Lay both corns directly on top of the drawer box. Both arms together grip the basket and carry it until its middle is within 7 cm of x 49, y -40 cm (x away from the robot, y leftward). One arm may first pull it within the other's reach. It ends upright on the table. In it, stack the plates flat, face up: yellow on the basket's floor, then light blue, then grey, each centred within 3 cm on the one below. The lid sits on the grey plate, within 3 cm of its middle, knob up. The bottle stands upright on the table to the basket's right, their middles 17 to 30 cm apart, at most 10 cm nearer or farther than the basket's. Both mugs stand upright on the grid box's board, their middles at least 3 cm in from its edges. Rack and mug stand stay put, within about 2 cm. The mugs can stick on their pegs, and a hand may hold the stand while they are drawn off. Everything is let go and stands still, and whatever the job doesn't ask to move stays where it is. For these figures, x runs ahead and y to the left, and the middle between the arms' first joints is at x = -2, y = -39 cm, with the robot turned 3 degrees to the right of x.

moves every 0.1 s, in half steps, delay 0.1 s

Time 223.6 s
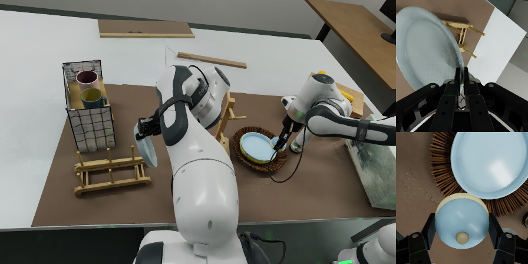C547 R621701427498600500549501587066e704609343 L480674391440580495430444455007e520613274

R541480593500524494490 L596516481521484493493
R535484579500520494490 L580516483518486495493
R535484581500522494490 L582520479518486495493
R537484586500524494490 L584522476520484494493
R541480593500526494490 L596526473521482493493
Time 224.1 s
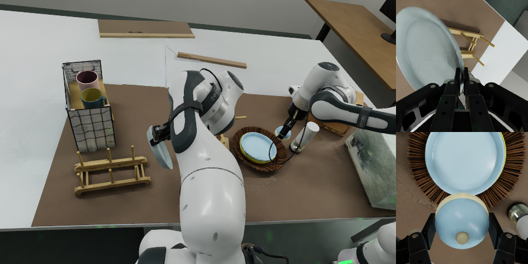C547 R627696439498600500558502581066e705610348 L493676388444583496432452446007e521614271

R534486580500520494490 L579520479518486495493
R537488583500520494490 L580522477520484494493
R538488587500522494490 L584524476521482493493
R541484595500526494490 L594526474522480491493
R537488583500522494490 L576522479518484495493
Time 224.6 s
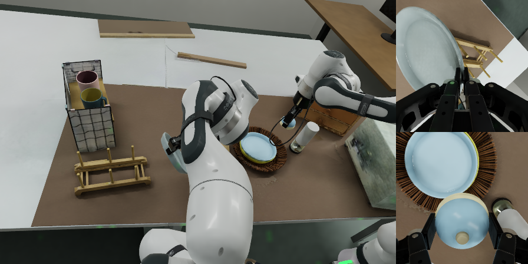C547 R633691451498600500567502575066e706612355 L507680384450586498435461435007e520616268

R534492580500520494490 L579522479518484495493
R532494576500520494490 L583524477518482493493
R534492577500522494490 L594528477520482491493
R529496567500518494490 L576522482520484494493
R522504552500514494490 L577524483520484494493
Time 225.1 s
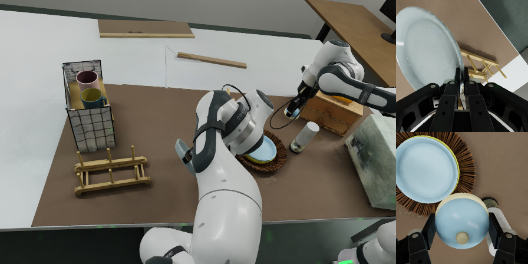C547 R638686462497600500574502568066e706614362 L522684380454589501439469427007e520618265

R515512537498510493490 L583526486521482493493
R512516525500508492490 L595530486522482491493
R510516521500506492490 L578524492521486493493
R510516518501506493490 L581526494522484491493
R509516517501506493490 L586528494524482490493
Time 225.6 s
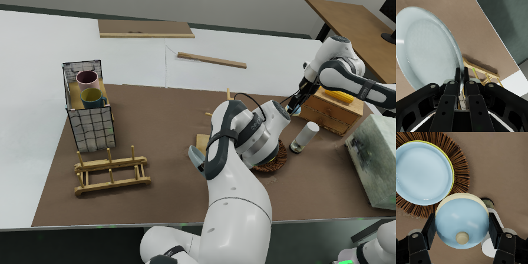C547 R639685465497600499575503566066e706616365 L536688377458591503445477420007e520618264

R506516514501506493490 L596532493525482488493
R502512510 L579528496521486493493
R500506506 L581530494522484491493
L586530494522482491493
R503496500 L597534494524480487493
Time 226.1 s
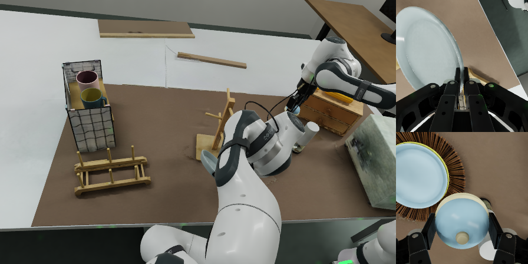C547 R640687467500600500577500564066e706617367 L551692374463592508452488413007e520619263

R503496500 L581530497520484491493
L583532500521482490493
L589534505521480490493
L601538505522478485493
L584532506518484490493
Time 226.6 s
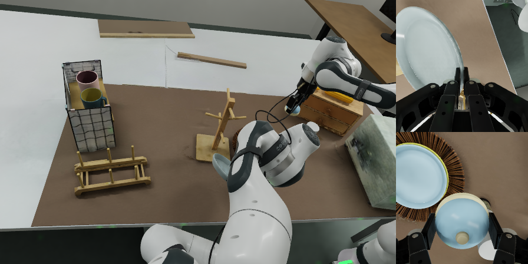C547 R640687468500600500577500563066e706617367 L563696373466593514460499408007e521618264

L586532511520482488493
L594532518521480487493
L605534524522476483493
L589528520518480487493
L587528531517480486493
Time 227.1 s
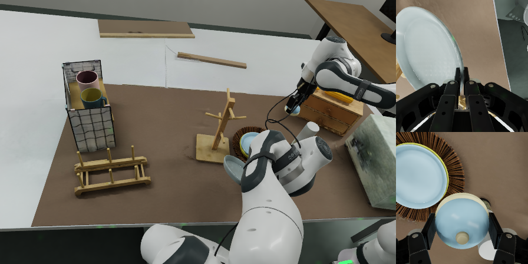C547 R640687468500600500577500564066e706617367 L577702374470593521469511406007e525616267

L587528542520476486493
L594530552522474483493
L580526544520478486493
L576526554518480487493
L576524565521478487493
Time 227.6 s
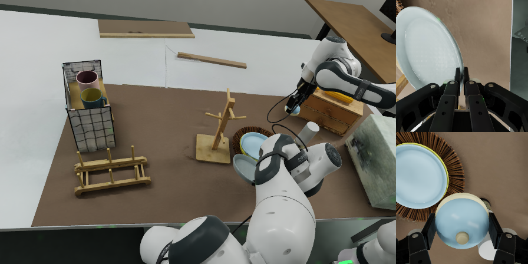C547 R640687468500600500577500563066e706617367 L590706379475593526482522404007e531613274

L579524579525476485493
L568520565520480488493
L565522571518482487493
L564522578520482486493
L567522589521480484493
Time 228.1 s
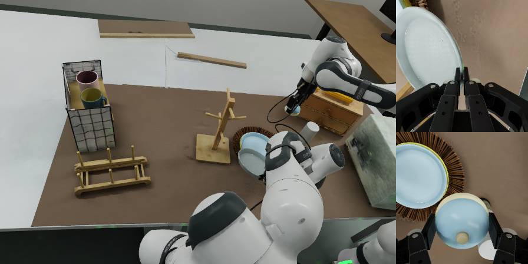C547 R640687467501600500577500563066e706617367 L599710389477591533494533406007e538610285

L558520573517484486493
L558520575517484486493
L559520582518482484493
L561520592519482483493
L556518574514486483493
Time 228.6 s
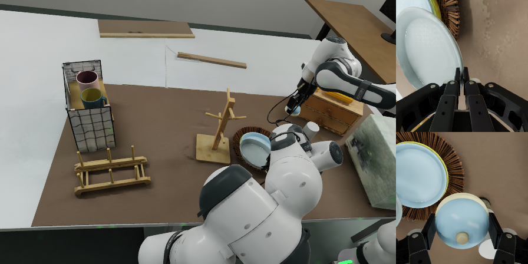C547 R640687467501600500577499563066e706617367 L605713405477588542507545411007e542609301

L559520577512486481493
L561520578514486480493
L562518580515484481493
L558520570512486481493
L553518560508486483493
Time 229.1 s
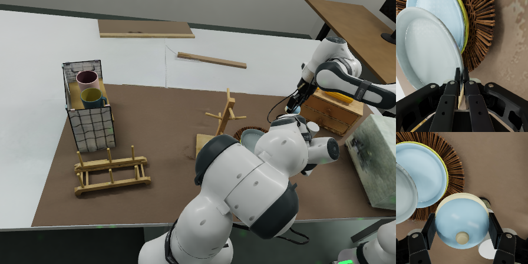C547 R640687467501600500577499564066e706617367 L610715418478585548515551416007e541609318

L548516549507488484493
L543510539507490487493
L539508532507492490493
L536506523507494493493
L534504519507494493493
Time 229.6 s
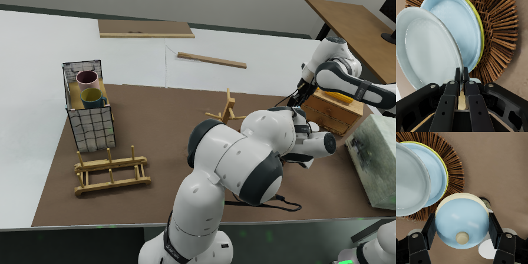C547 R640687467501600500577499564066e706617367 L614718426480585549523553418007e537612333

L533504518507494493493
L533502518507494493493
L530502518507494493493
L530502512507496493493
L527502507506498494493
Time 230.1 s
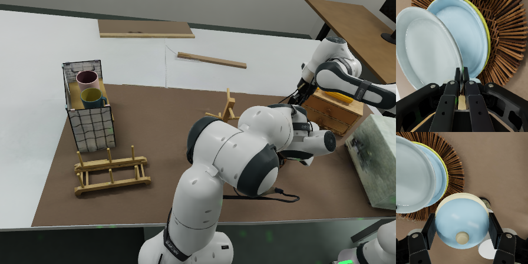C547 R640687467501600500577499564066e706617367 L615718430480585550526553419007e537614338

L526502502506498494493
L524500501507498496493
L523498500507498496493
L523498500506498497493
L520500500
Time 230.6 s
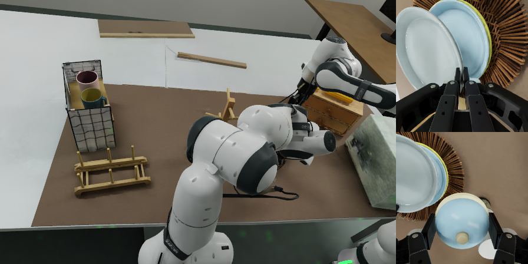C547 R640687467501600500577499564066e706617367 L616719431481584550527554420007e537614339

L513500501
L506502503
hold
hold
hold
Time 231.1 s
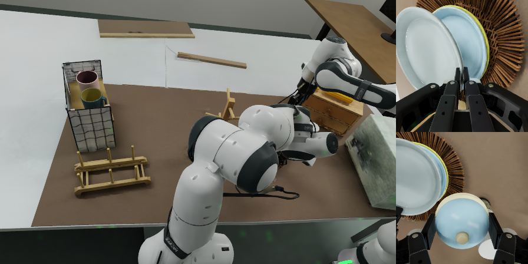C547 R640687467501600500577499564066e706617367 L619719431481584551528555421007e538615340

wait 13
L496514499
L493528499
L491532497
L491540497
L493542499
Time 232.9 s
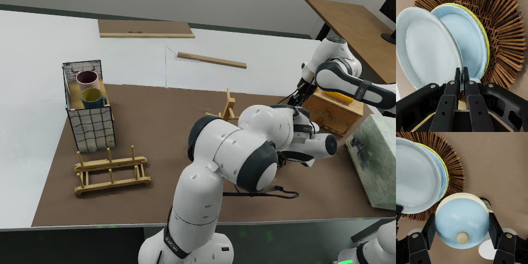C547 R640687467501600500577500564066e706617367 L617721431480583552527556421007e538615341

L496540501
L499538501
L500532500
L503532500
L504532499
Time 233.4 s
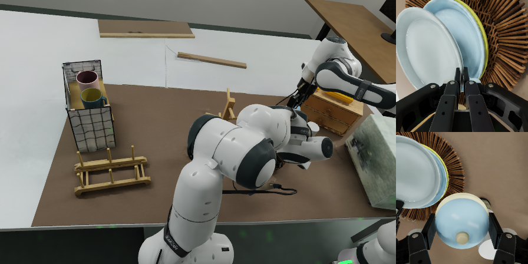C547 R640687467501600500577500564066e706617367 L616725431479583552527556421007e538616343

L506534497500500494493
L506530497500500494493
L506524497498500493493
L507520498498500493514
L506516500498500493514
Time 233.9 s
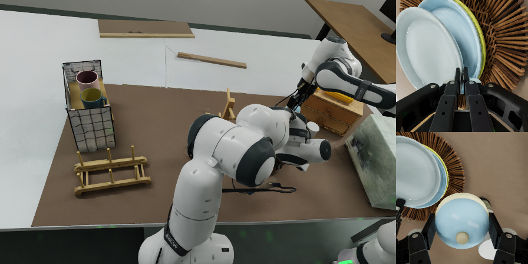C547 R640687467501600500577500564066e706617367 L616727431479583552527556422007e538617345

L506516500498500493514
L506516500498502493506
L506514500
L503512500
L501508499
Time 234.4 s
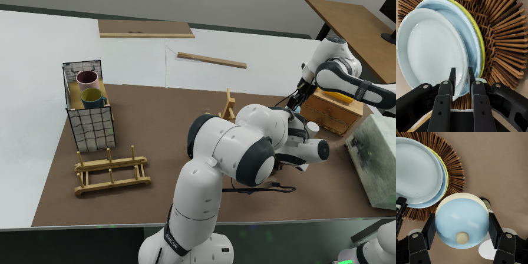C547 R640687467501600500577500564066e706617367 L616728431481583552528555421021e538617345

L501506496
L501504496
L501504496
L501504496
L501502496
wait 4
L503482491
L507464481
L499438469
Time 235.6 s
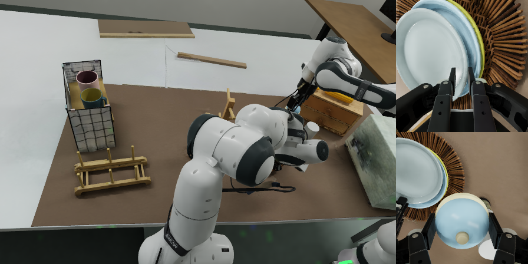C547 R640687467501600500577500564066e706617367 L617729431482584552528555421021e538617344

L491414458
L480418469
R490512493 L449420470504500507500
R481524488 L424428469504500507500
R476532482 L415434468504502507500
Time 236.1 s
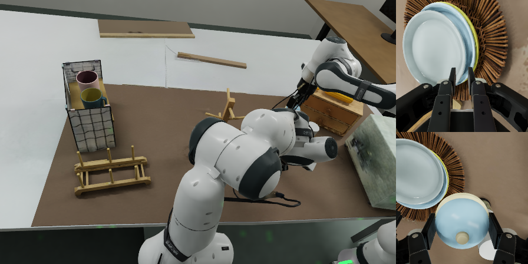C547 R640687467500600500577500564066e706617367 L618720424484585550530552420021e538613334

R463546472 L403430468506502508500
R453556465 L398428465507502510500
R446564459 L396426464510502510500
R443568456 L396424464509502508500
R443570456 L402426461509502508500
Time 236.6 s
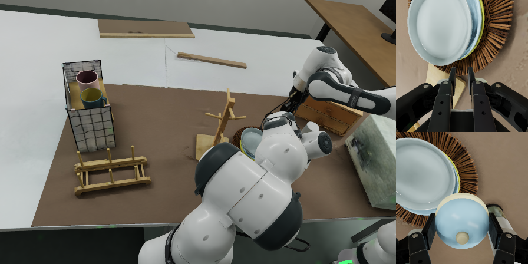C547 R632697462499600499576501565066e704617367 L605711419484586549530551420021e541608309

R444570457 L407430458507502507500
R460550470 L431446464506502506500
R461550471 L433452463504504504500
R460552472504504496490 L433454460
R454562470504502496490 L426452459
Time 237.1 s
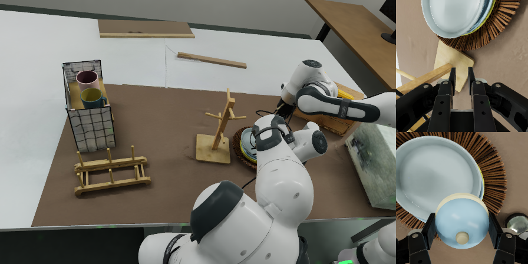C547 R622709454498600498576503565066e702618368 L591701414482584552530555422021e539610287

R463550475504502496490 L439458463
R463550478506502494490 L434456459
R467544482506502494490 L434456456
R469542484506504494490 L433458455496502504500
R473536485506502494490 L437462456496502504500
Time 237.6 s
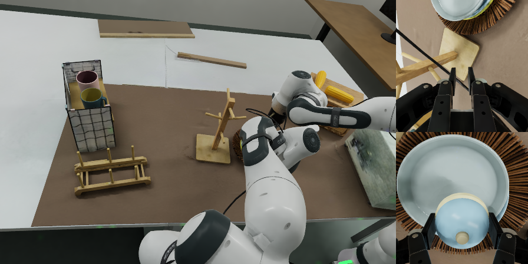C547 R615718449498600498576503565066e700619369 L582695410483583553530556422021e534612277

R483524492506502494490 L446466459496502504500
R492512500506502494490 L455474463496504504500
R499504504506502494490 L464478465496504504500
R500500506506502494490 L470484468496504504500
R500500506506502494490 L473486471494502506500
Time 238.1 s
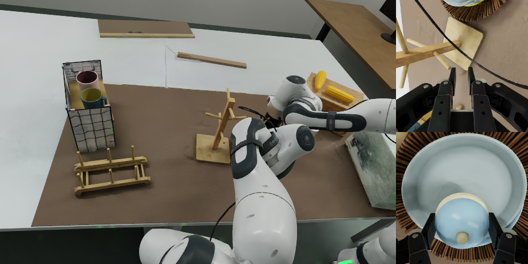C547 R612722447498600497576503565066e698620370 L574689407483583554530556423021e529616269

R500500506506502494490 L475488471493502504500
R499500504504502496490 L477488472493502504500
L477488472494504503500
L480490475494504503500
L484492476494504503500
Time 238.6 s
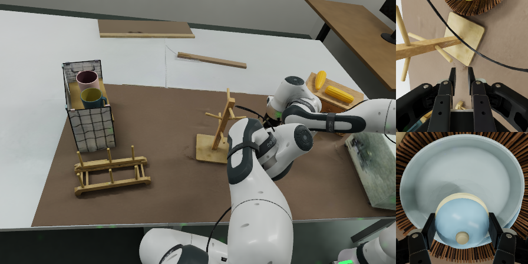C547 R612722447500600500577500564066e698620370 L571687405482582554530556423021e528617266

R501500504 L488496478493504504500
L493498479493502504500
L494498480493502504500
L495496485496502504500
L498494490
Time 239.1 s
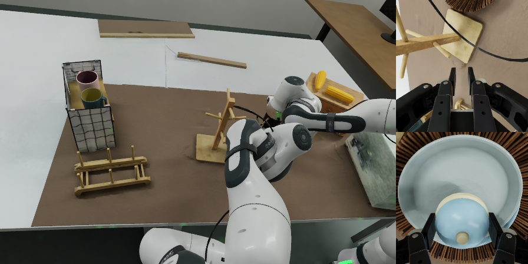C547 R612722448500600500577500564066e698620370 L569687403482583552529555422021e527618264

L500496494
hold
hold
hold
L501502504
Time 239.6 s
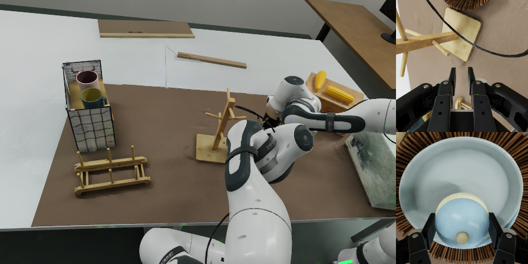C547 R612722448500600500577500564066e698621370 L569686402481583552528555421021e527619263

L499502504
L499502504
L499502504
L499500504
L499502504
L499502504
L499500504
L501500504
L503498503
L503498503
L503498503
L503496503
L503498503
hold
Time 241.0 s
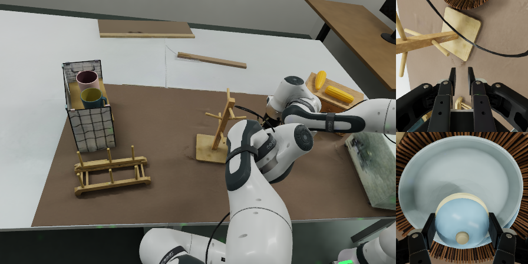C547 R612722448500600500577500564066e698621370 L569687402481584552528555421021e527619263

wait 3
R506504497503490503490
R511510494503482506490
R518518490507468510490
R524524487510460513490
R529528481510458515490
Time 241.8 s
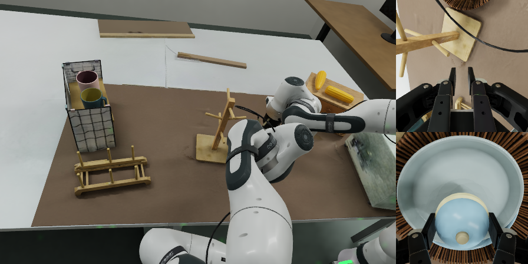C547 R613723448499600501569500572066e698620370 L569687402481584552528555421021e527619263

R534526477512460514490
R531526477510472513490
R528526477509482508490
R519518480507492507490
R511508483506496506490
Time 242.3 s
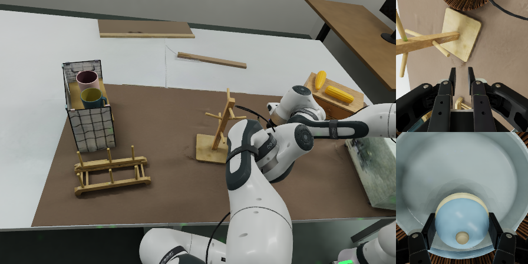C547 R617730446493600503552501585066e701618368 L569687402481584552528555421021e527619263

R514500483504500504490
R519494480504500504490
R524494478504500504490
R526494478506502506490
R525494480506502506490
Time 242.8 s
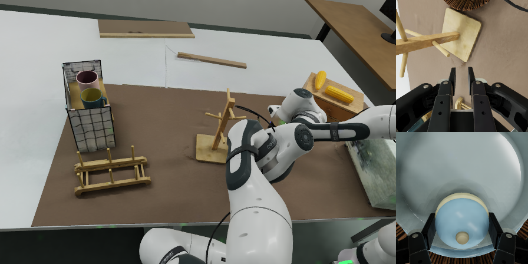C547 R619730445493600503551501586066e702617367 L569687402481583552528555421021e527619263

R525494480506502506490
R524494478504502504490
R522496480504502504490
R518496484504502504490
R512496487504502504490
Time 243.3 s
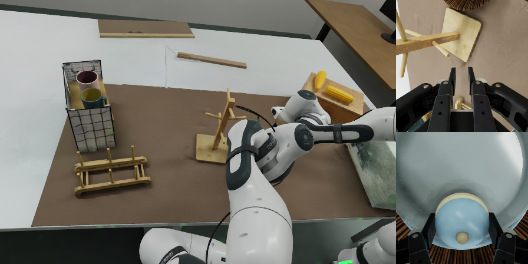C547 R622730443493600503552501586066e703616364 L569687402481584552528555421021e527619263

R510496490504502504490
R507498490503502506490
R507498490503502506490
R507498490506500506490
R508498491504500504490
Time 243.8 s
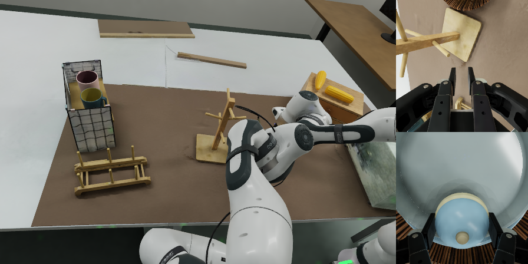C547 R622730442492600503552501586066e703615363 L569687402481583552528555421021e527619263

R507498493
R504496496
hold
hold
R497500503
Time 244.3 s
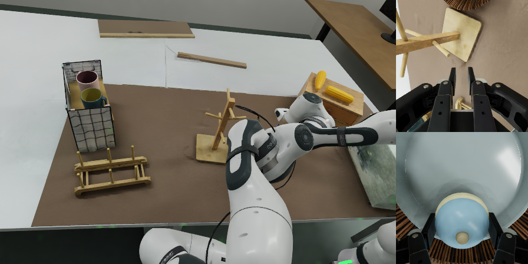C547 R623729441491599505552500585066e704614360 L569686402481583552528555421021e527619263

R497502503
R497502503
R496502501
R496502501
R496502501
R496502501
R496502501
R496502501
R496502501
R496502501
R496502501
R496500501
R497500503
R497500503
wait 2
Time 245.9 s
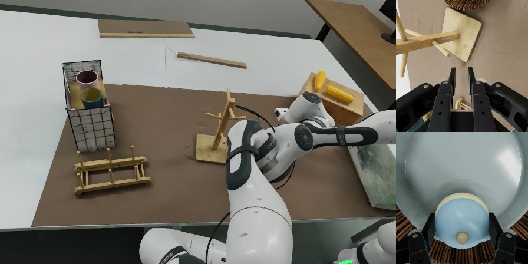C547 R623730441491599505552500585066e704614360 L569687402481583552528555421021e527619263

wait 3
R496498501
R492498506499500496490
R487498507
R486498509497500494490
R487500510497502492490
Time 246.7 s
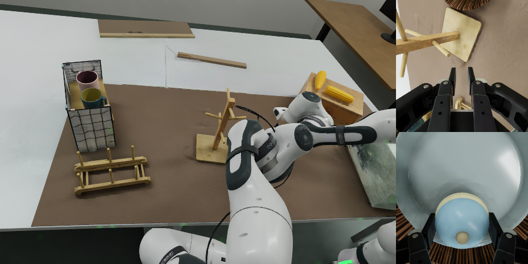C547 R621729442490599505551501586066e704615362 L569687402481583552528555421021e527619263

R492500511497502489490
R493500513497502489490
R495502514497504489490
R495502514497504489490
R496502516498504487490
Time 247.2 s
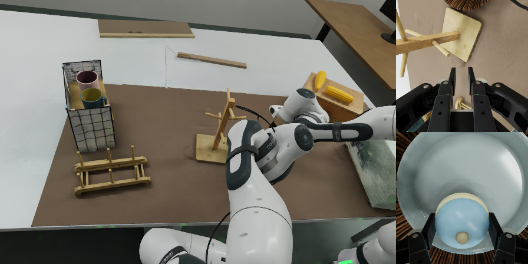C547 R617729443491600503551502586066e702617365 L569687402481583552528555421021e527619263

R493500516498504487490
R493500516498504487490
R493500516498504487490
R495500517498504487490
R496502516498504487490
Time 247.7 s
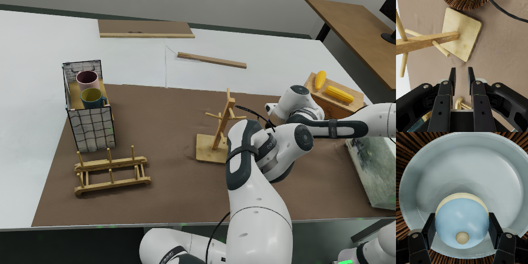C547 R614728445494600501551502586066e701619369 L569687402481583552528555421021e527619263

R496504516500504489490
R496508516500504489490
R500512514500504489490
R504516510501504490490
R509518508501504490490
